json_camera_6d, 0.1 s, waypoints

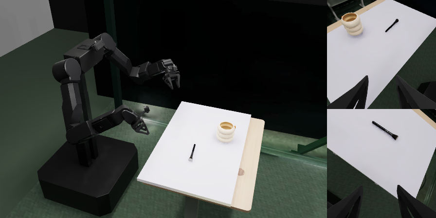R -95 120 1724, 66 63 40, 25 32 -91, 55. L 77 -142 2012, 33 91 -26, -91 23 -34, 44. Base. Camera 1242, 0 -83 -56
{"right": {"position": [-0.095, 0.120, 1.724], "rotation": [0.706, -0.706, -0.053, 0.251, 0.320, -0.913], "gripper": 0.055}, "left": {"position": [0.077, -0.142, 2.012], "rotation": [0.248, -0.344, -0.906, -0.911, 0.235, -0.338], "gripper": 0.044}, "base": [0.000, 0.000, 0.000]}

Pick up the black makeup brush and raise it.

{"right": {"position": [-0.094, 0.121, 1.724], "rotation": [0.706, -0.705, -0.062, 0.241, 0.322, -0.916], "gripper": 0.056}, "left": {"position": [0.077, -0.142, 2.012], "rotation": [0.246, -0.346, -0.906, -0.911, 0.237, -0.338], "gripper": 0.044}, "base": [0.014, 0.000, 0.000]}
